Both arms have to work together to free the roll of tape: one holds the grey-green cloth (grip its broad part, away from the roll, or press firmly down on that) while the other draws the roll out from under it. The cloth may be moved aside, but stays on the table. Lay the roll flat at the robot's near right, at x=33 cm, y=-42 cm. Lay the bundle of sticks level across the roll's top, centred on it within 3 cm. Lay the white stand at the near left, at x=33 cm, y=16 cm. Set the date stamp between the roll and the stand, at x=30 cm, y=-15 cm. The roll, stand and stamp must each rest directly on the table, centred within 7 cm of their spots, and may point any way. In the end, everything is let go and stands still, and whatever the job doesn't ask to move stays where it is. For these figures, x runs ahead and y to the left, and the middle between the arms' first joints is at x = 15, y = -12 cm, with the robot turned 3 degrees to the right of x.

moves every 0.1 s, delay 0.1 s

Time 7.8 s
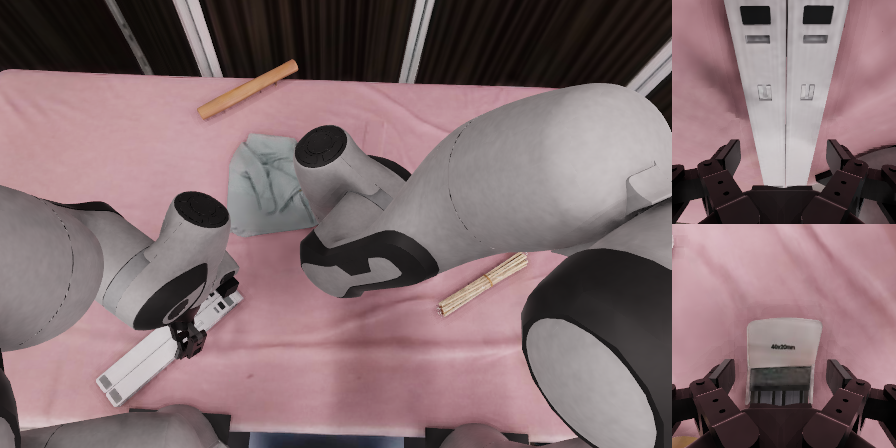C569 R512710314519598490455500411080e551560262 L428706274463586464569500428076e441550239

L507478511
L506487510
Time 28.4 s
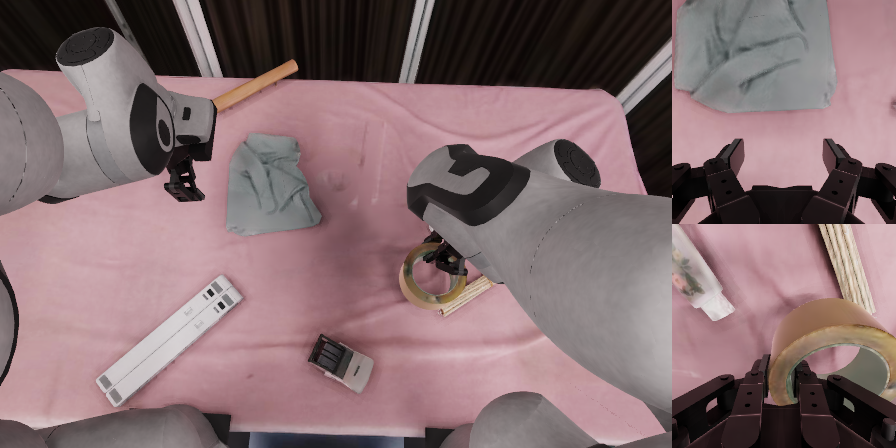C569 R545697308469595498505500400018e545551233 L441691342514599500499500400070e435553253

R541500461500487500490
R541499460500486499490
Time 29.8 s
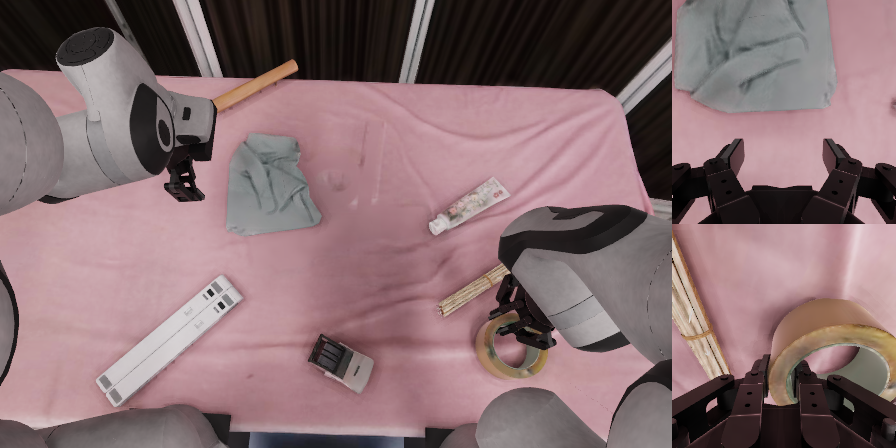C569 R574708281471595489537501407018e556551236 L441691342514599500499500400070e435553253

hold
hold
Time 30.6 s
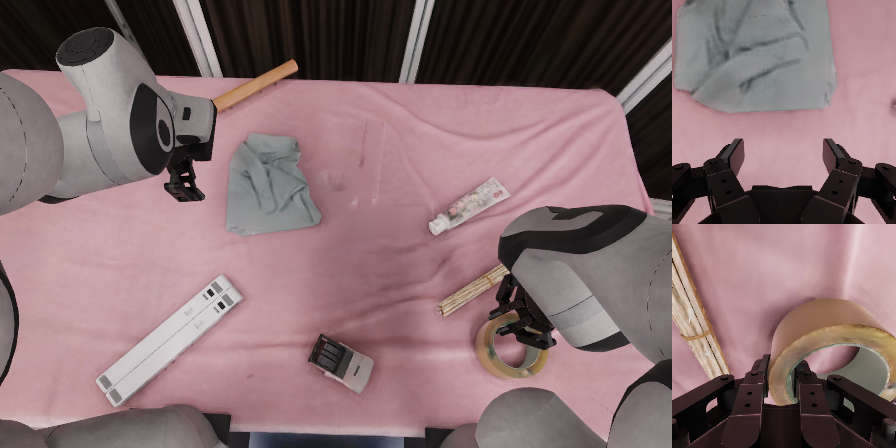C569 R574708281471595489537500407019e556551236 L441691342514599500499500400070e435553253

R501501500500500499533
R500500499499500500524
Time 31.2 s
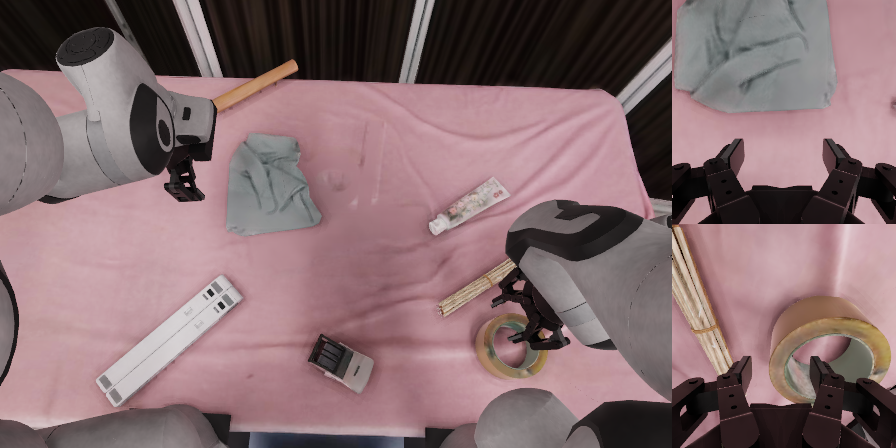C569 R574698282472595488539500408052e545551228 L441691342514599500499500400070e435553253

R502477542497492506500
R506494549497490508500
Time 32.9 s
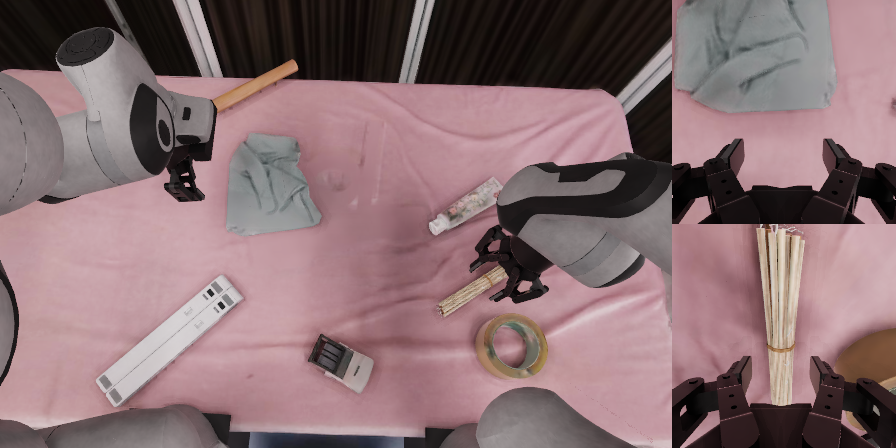C569 R570709299465591479552500414052e576555247 L441691342514599500499500400070e435553253

R500503502
hold
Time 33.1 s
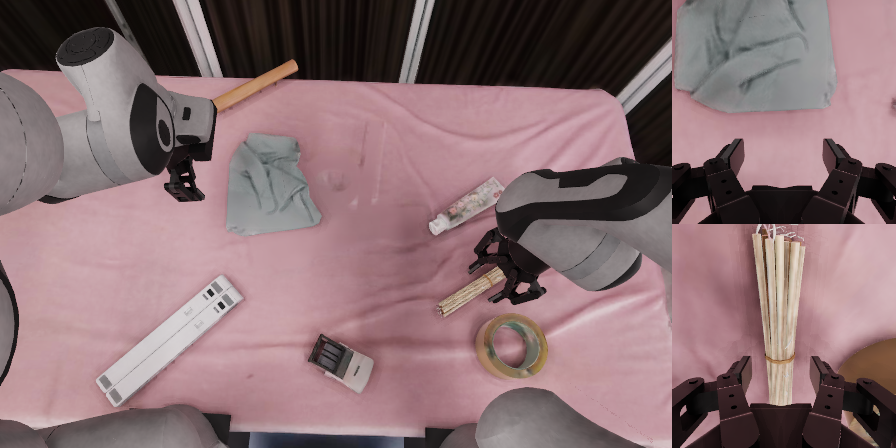C569 R570711299465591479552500414052e579556248 L441691342514599500499500400070e435553253

hold
hold
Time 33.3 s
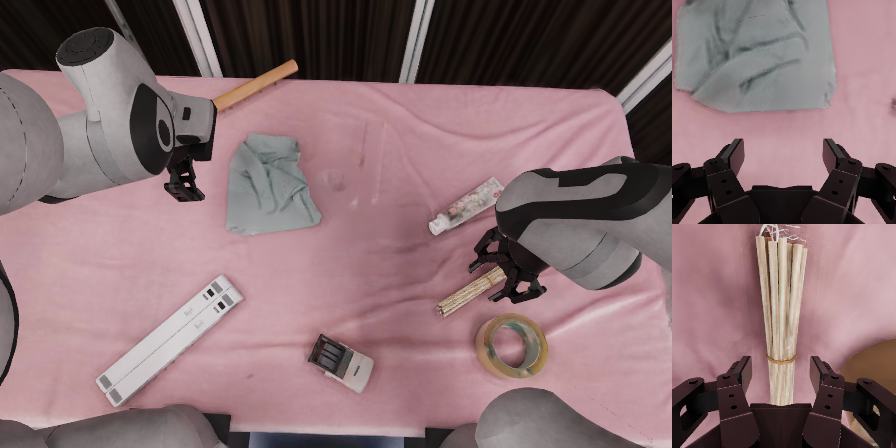C569 R570711299465592480552500414052e579556248 L441691342514599500499500400070e435553253

hold
R499500500499500500460
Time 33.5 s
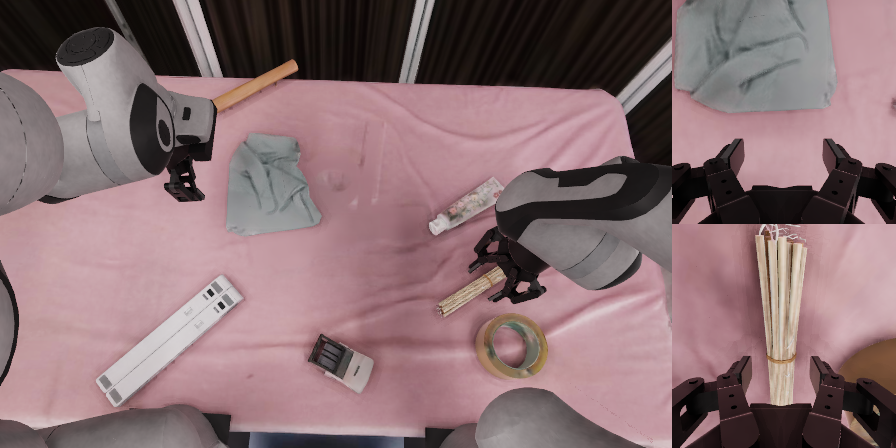C569 R570711299465591479552500414052e579556248 L441691342514599500499500400070e435553253

R499499500500500500460
R500500500500500500460
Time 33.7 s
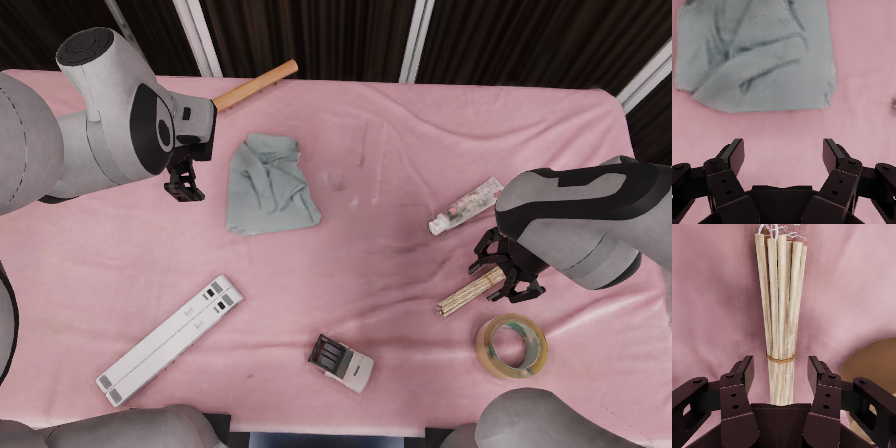C569 R570711299465591479552500414043e579556248 L441691342514599500499500400070e435553253

R500500500500500500462
R500500499500500501472
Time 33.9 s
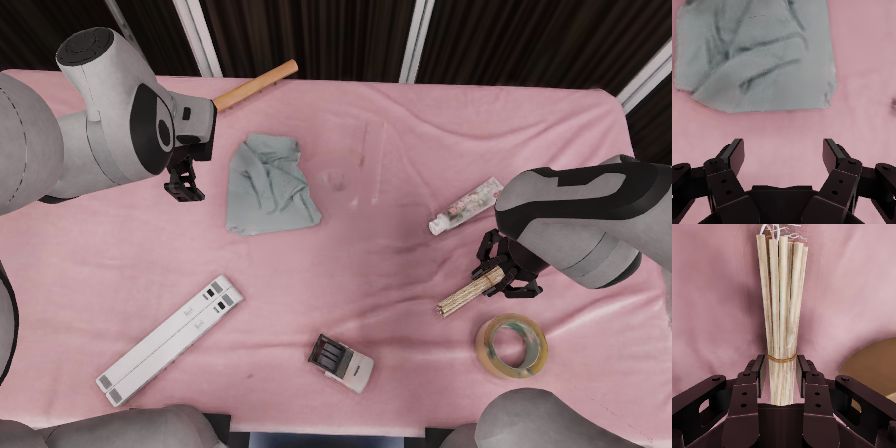C569 R570711299466591479552500414023e579556248 L441691342514599500499500400070e435553253

R500500499500500501477
R500485500500500500477
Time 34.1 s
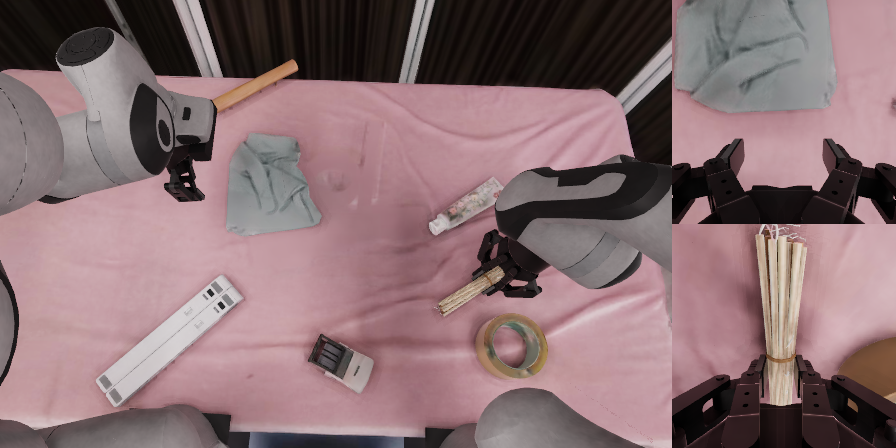C569 R570711299465591479552500414023e578556248 L441691342514599500499500400070e435553253

R499469500500500500477
R503450488
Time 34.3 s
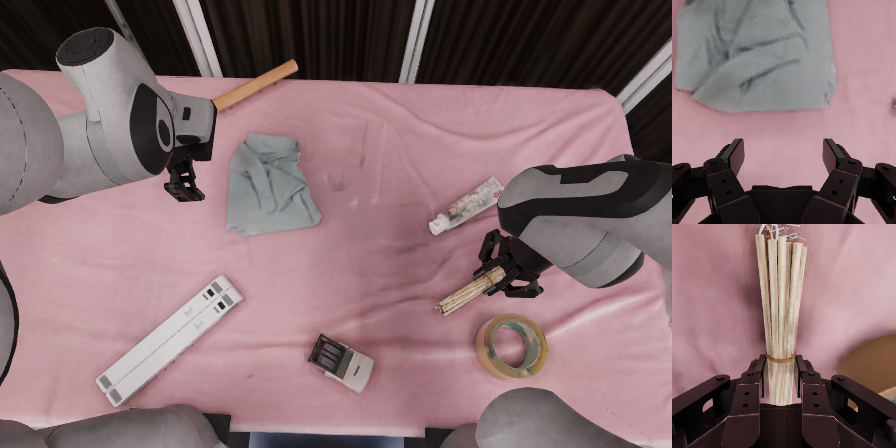C569 R570708299465591479551500414023e574554246 L441691342514599500499500400070e435553253

R505444474
R513464452
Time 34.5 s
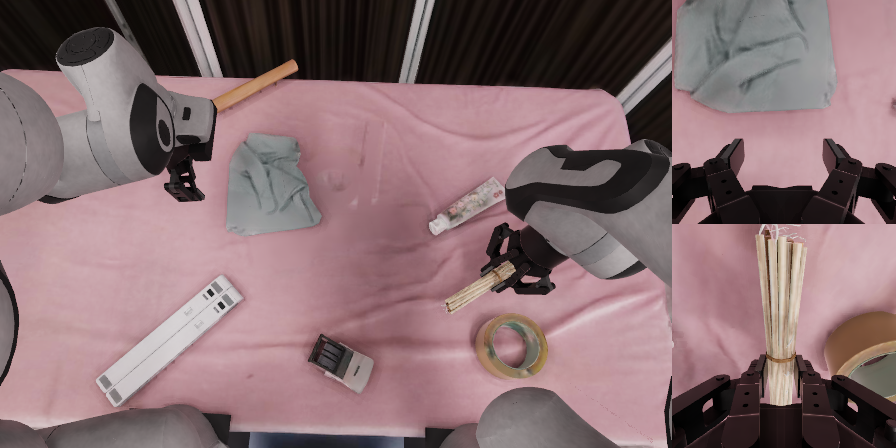C569 R571694294466591479552500414023e555551235 L441691342514599500499500400070e435553253

R516485440
R515508442
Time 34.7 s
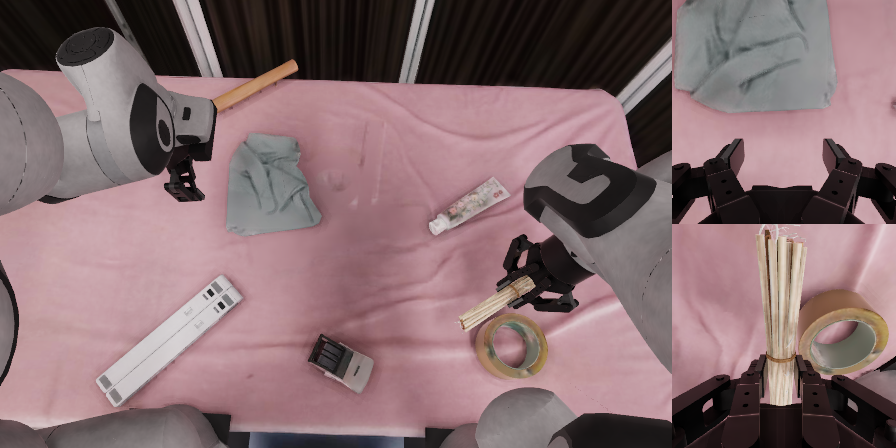C569 R574690285466592479552499414023e544551228 L441691342514599500499500400070e435553253

R513513455
R507514480
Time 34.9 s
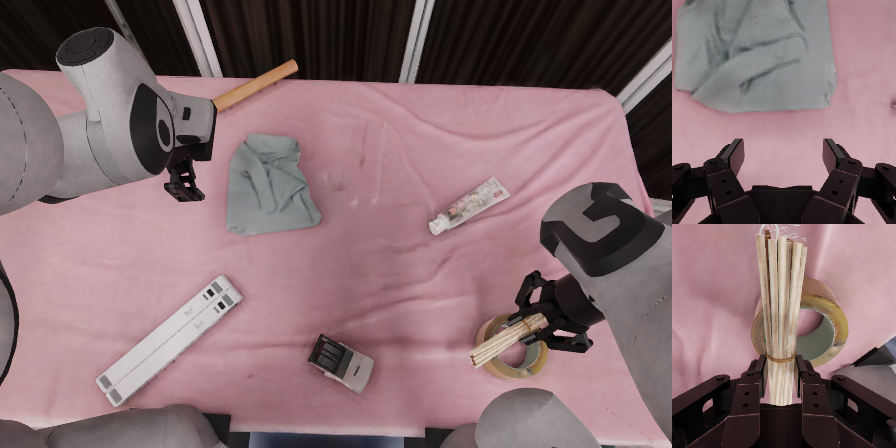C569 R577692274465591479551500414023e540552224 L441691342514599500499500400070e435553253

R504514493
R501510502
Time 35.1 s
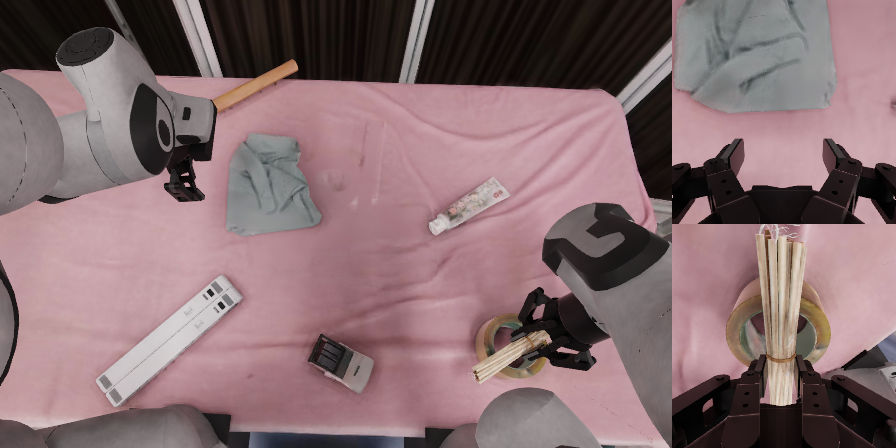C569 R578695270465591479552500414023e541552224 L441691342514599500499500400070e435553253

R501507502
R501503501
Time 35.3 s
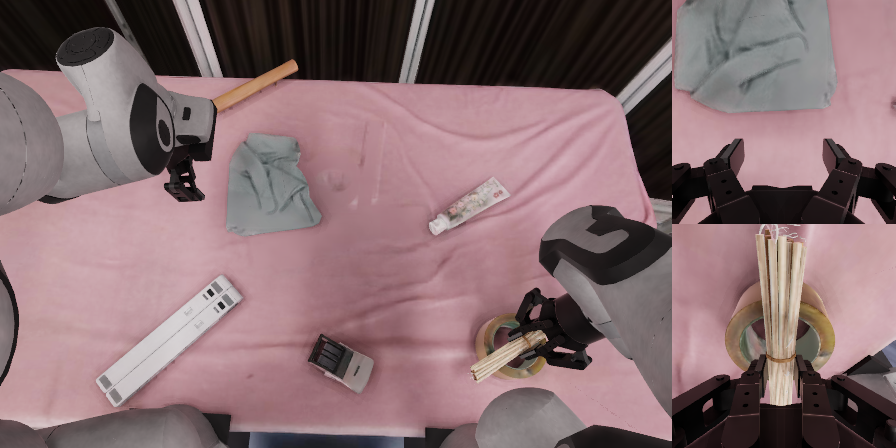C569 R578697270465591479551501414023e544551226 L441691342514599500499500400070e435553253

R501503501
R501502500
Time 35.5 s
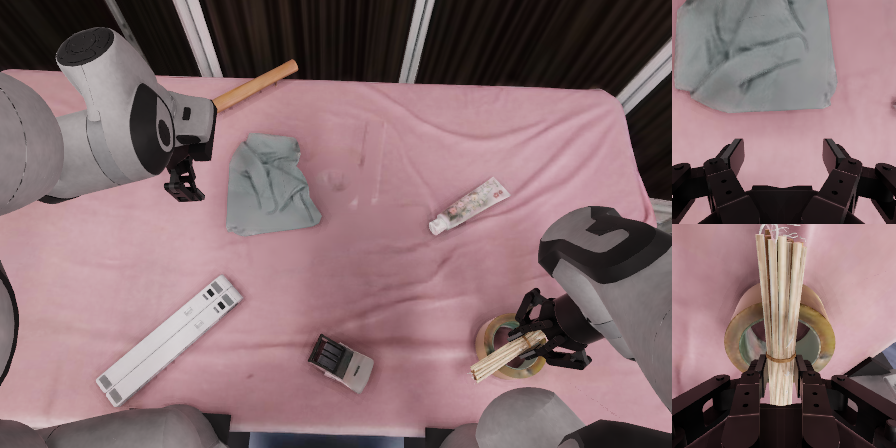C569 R578698270465591479552500414023e544551226 L441691342514599500499500400070e435553253

hold
hold
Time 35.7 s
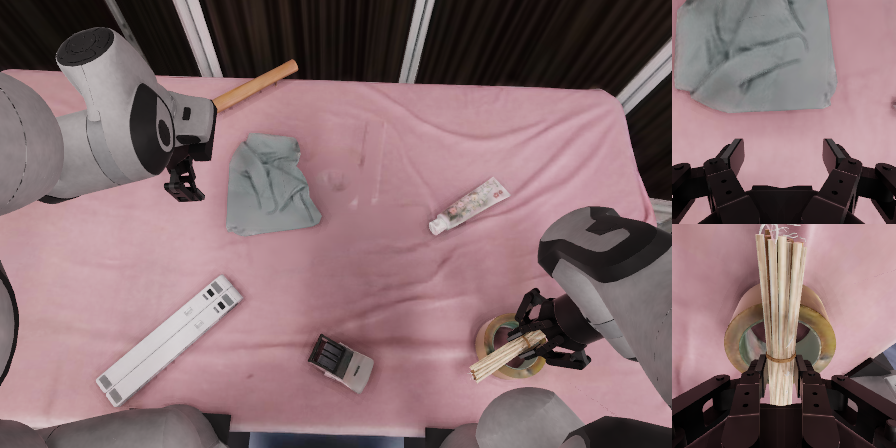C569 R578698270465591479552500414023e545551227 L441691342514599500499500400070e435553253

hold
R501501500500500500529
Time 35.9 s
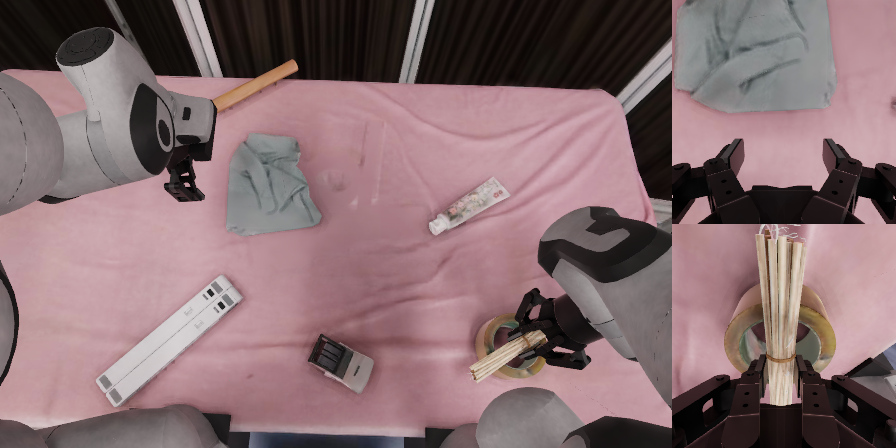C569 R578698270465591479552500414023e545551227 L441691342514599500499500400070e435553253

R501501500500500500529
R501500500500500500528
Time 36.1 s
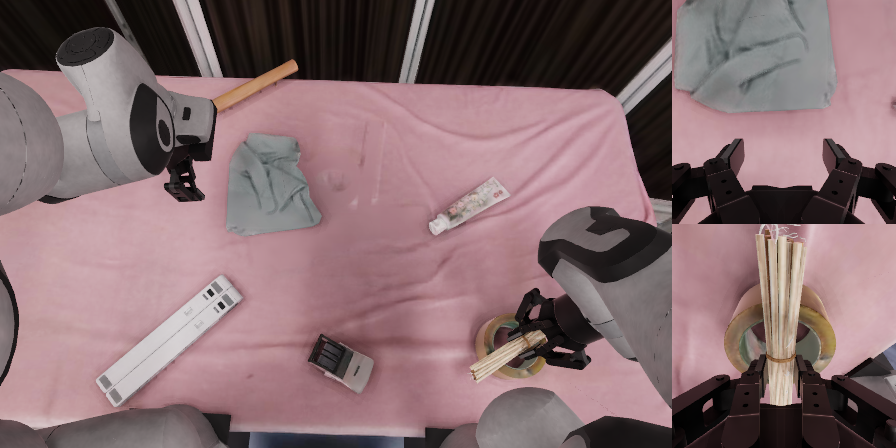C569 R578698270465591479552500414032e545551227 L441691342514599500499500400070e435553253

R499499500500500500519
R499488501500500500510
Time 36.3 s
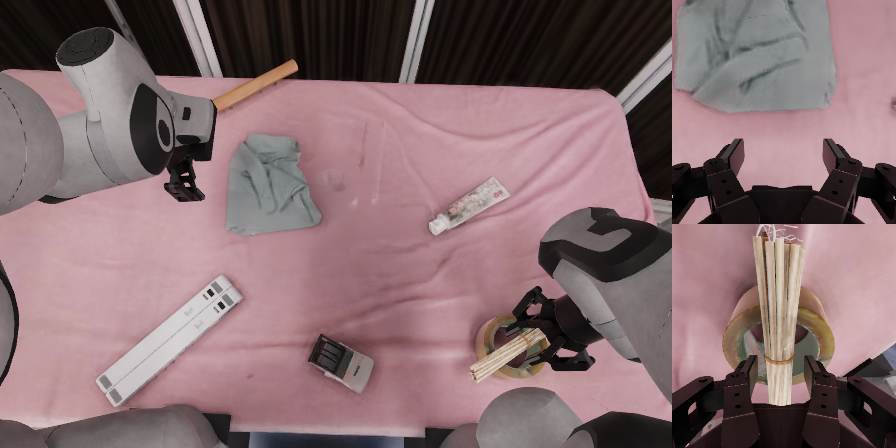C569 R578698270465591479552500414051e545551227 L441691342514599500499500400070e435553253

R499477500
R502464504
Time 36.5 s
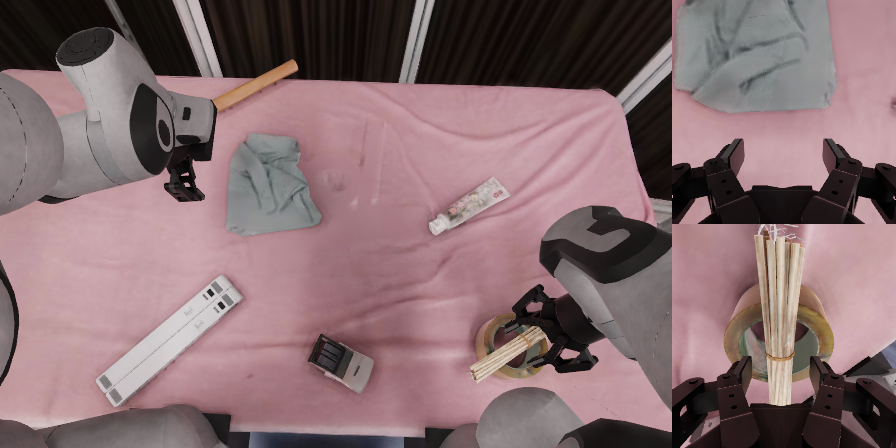C569 R578694270465591479552500414052e540552223 L441691342514599500499500400070e435553253

R504459507
R508463513
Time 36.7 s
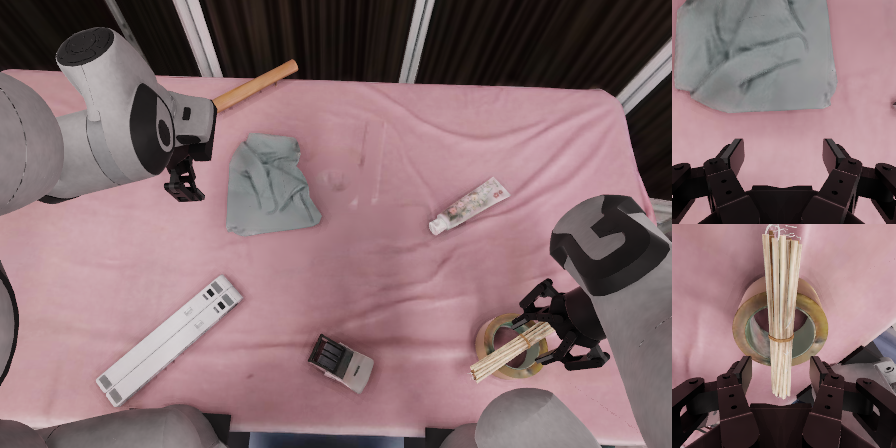C569 R579686272466592479552500414052e534554219 L441691342514599500499500400070e435553253

R510468516
R509480513
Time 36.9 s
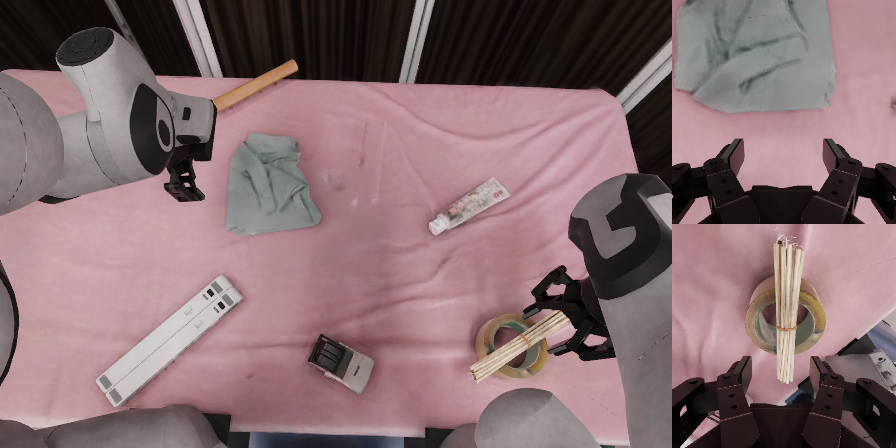C569 R581679275466592479552500414052e532554217 L441691342514599500499500400070e435553253

R506486509
R502495503e499500504
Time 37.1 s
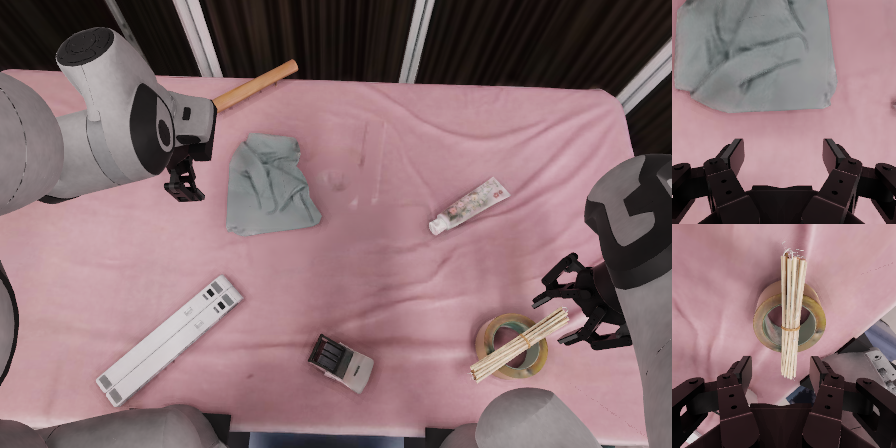C569 R583676277465591479552500414052e533554218 L441691342514599500499500400070e435553253

R500498501e497501503
hold
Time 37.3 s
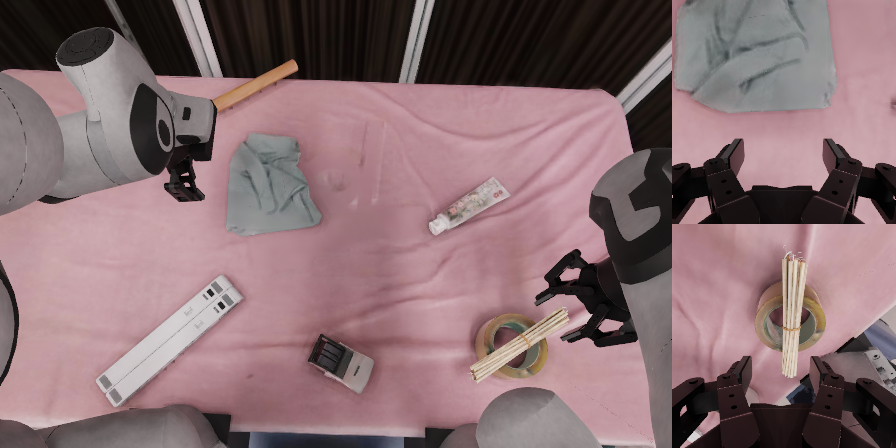C569 R583676277465591479552500414052e533554218 L441691342514599500499500400070e435553253

hold
hold
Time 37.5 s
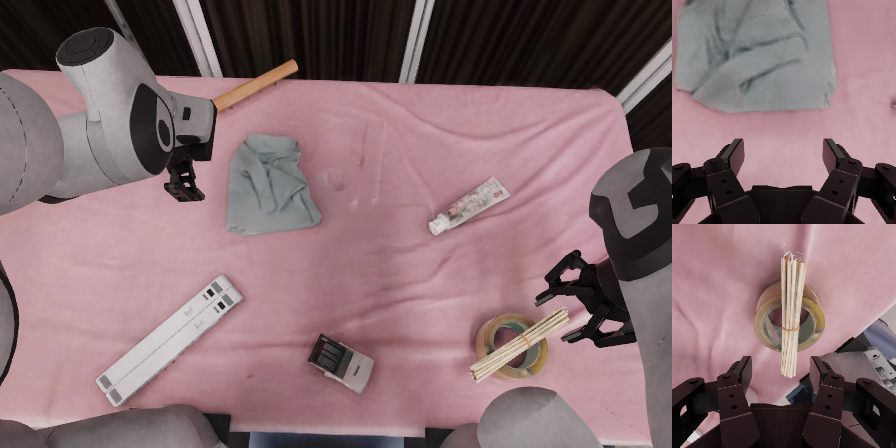C569 R583676277465591479552500414052e533554219 L441691342514599500499500400070e435553253

hold
hold
hold
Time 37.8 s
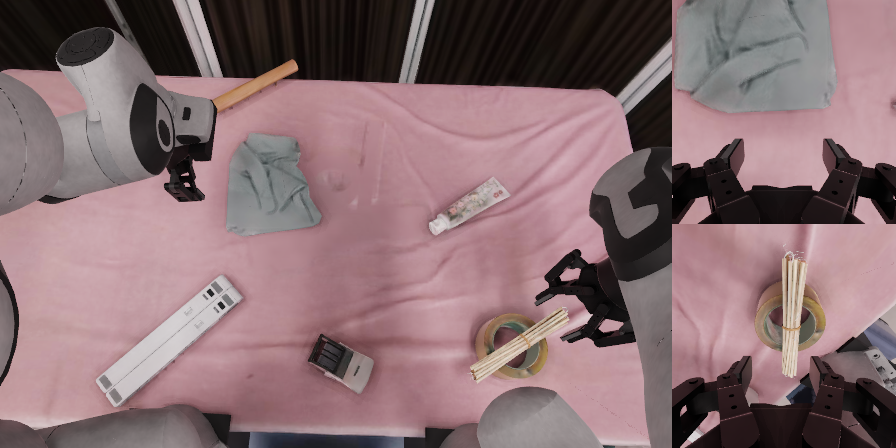C569 R583676277465591479552500414052e532554219 L441691342514599500499500400070e435553253

hold
hold
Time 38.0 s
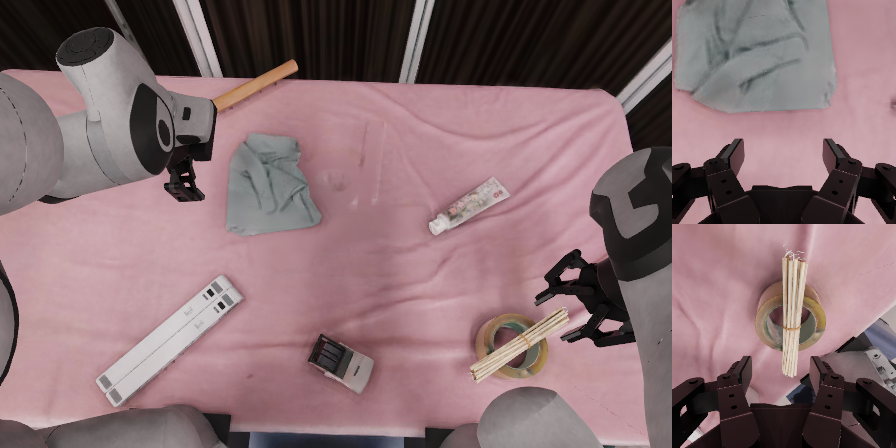C569 R583676277465591479551500414052e532554219 L441691342514599500499500400070e435553253

hold
hold
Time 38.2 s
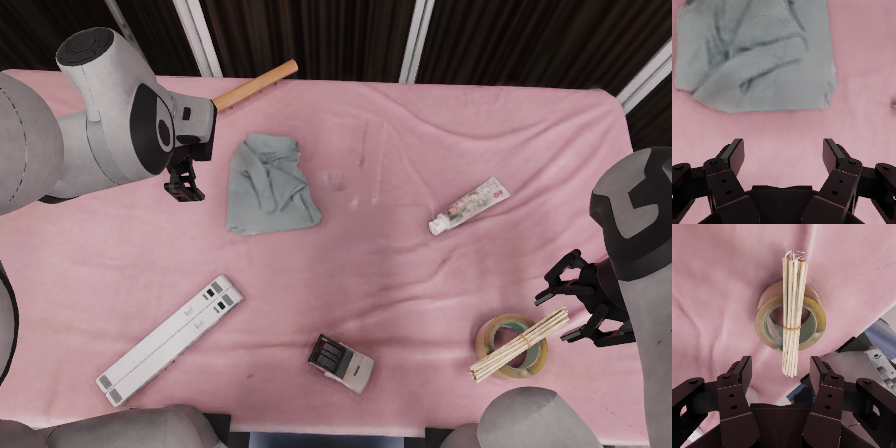C569 R583676277465591479551500414052e532554219 L441691342514599500499500400070e435553253

hold
hold
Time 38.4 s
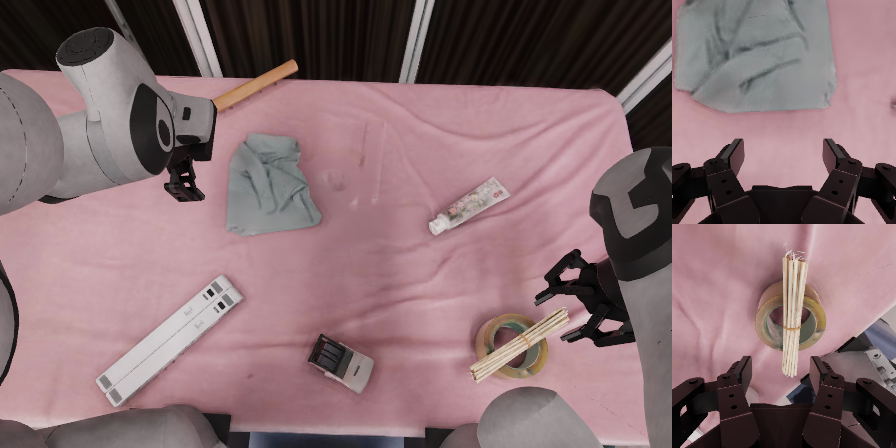C569 R583675277465591479551500414052e532554219 L441691342514599500499500400070e435553253

hold
hold
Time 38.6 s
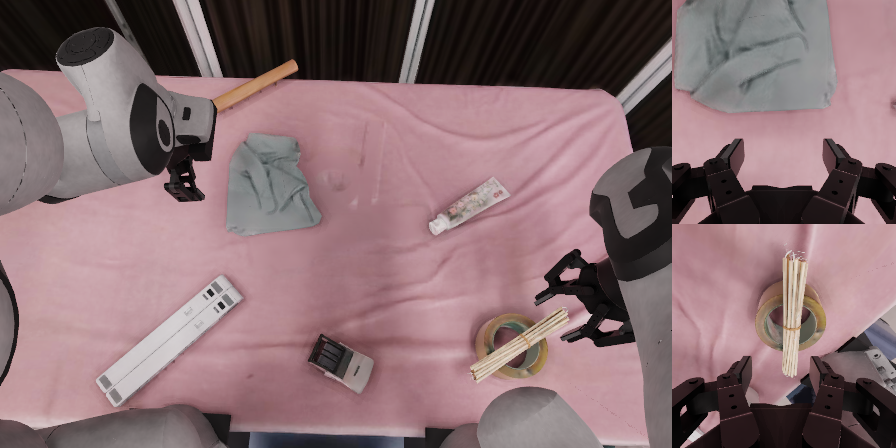C569 R583675277465591479551500414052e532554219 L441691342514599500499500400070e435553253

hold
hold
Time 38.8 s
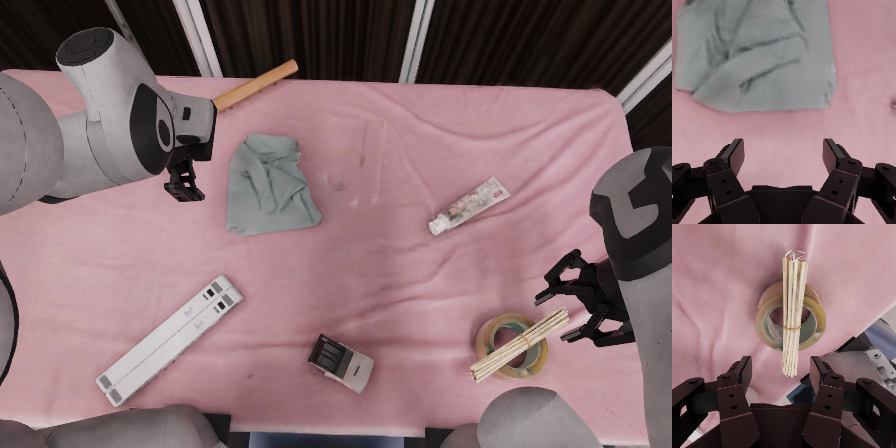C569 R583676277465591479551500414052e532554219 L441691342514599500499500400070e435553253

hold
hold
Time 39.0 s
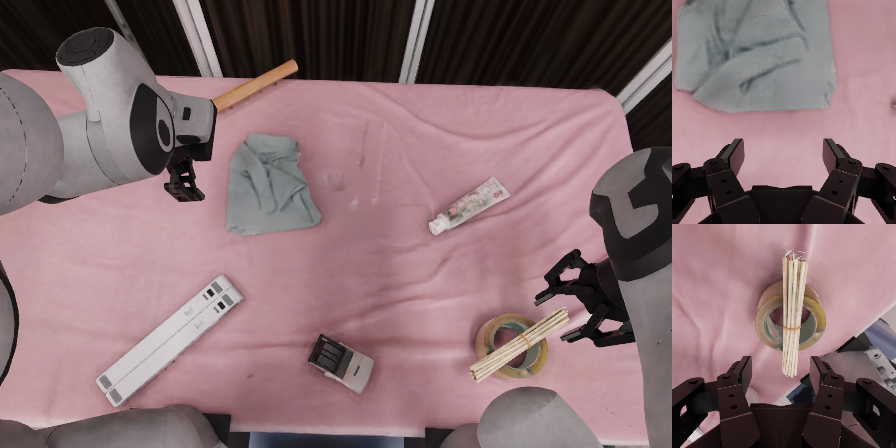C569 R583675277465591479551500414052e532554219 L441691342514599500499500400070e435553253

done
